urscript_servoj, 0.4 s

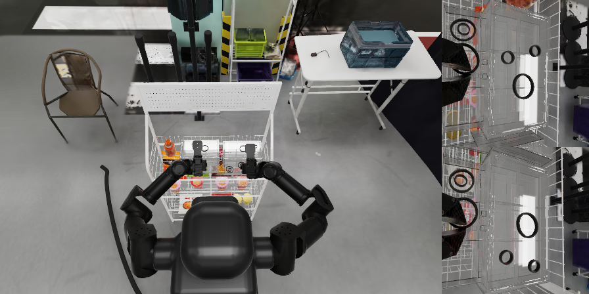R joints -44 -47 56 -103 -111 39 -65, 530 -180 105, 53 2 -85, 2 -100 -1, 5. L joints -40 25 -48 -95 106 43 80, 543 79 113, 53 1 -85, 3 -100 0, 5. Camera -150 -6 1402, 53 -2 -85, -2 -100 2
servoj([-0.7622, -0.8181, 0.9775, -1.8051, -1.9402, 0.6733, -1.1399]) # right
rq_move(242) # right
servoj([-0.7067, 0.4371, -0.8349, -1.6604, 1.8440, 0.7447, 1.3966]) # left
rq_move(243) # left

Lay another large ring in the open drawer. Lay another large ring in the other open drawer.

servoj([-0.7135, -0.7870, 1.0196, -1.7223, -1.8072, 0.6277, -1.0276]) # right
rq_move(255) # right
servoj([-0.6863, 0.4073, -0.9143, -1.5537, 1.7142, 0.6885, 1.2542]) # left
rq_move(255) # left
